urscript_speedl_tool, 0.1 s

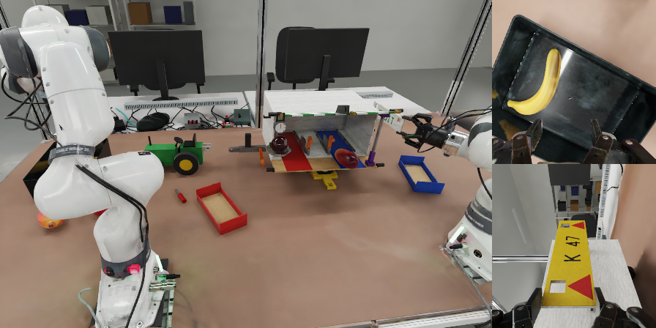R 649 489 1093, -69 -3 73, 0 100 4, 62. L -728 534 1053, -1 100 1, 62 1 -78, 59. Camera 723, 0 53 85, 100 -1 0

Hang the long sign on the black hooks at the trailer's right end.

speedl(in_tool([-0.068, 0.062, 0.059, -0.03, 0.17, -0.01]), a=5) # right
rq_move(189) # right
speedl(in_tool([0.000, 0.000, 0.000, 0.00, 0.00, 0.00]), a=5) # left
rq_move(75) # left
